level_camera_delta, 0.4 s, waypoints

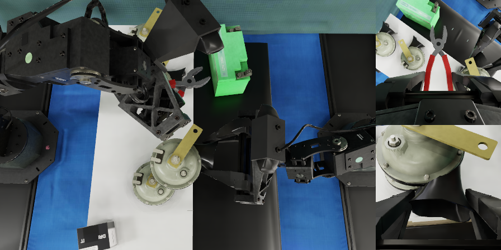R 33 512 93, -89 45 7, 9 2 100, 48. L -45 430 176, 24 96 17, 57 0 -82, 47. Camera 811, 0 96 28, 100 0 0

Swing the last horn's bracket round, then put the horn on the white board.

R495504438502502498456 L559533514506487493497
